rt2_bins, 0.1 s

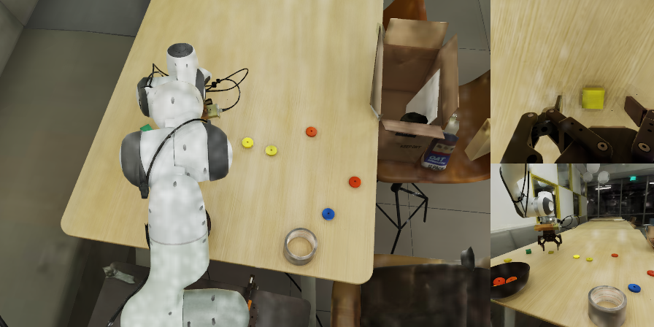R 658 208 16, 0 0 -100, -41 91 0, 88. Camera -206 -173 1297, 51 12 -85, 23 -97 0

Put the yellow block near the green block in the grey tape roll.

0 128 128 128 128 128 128 116
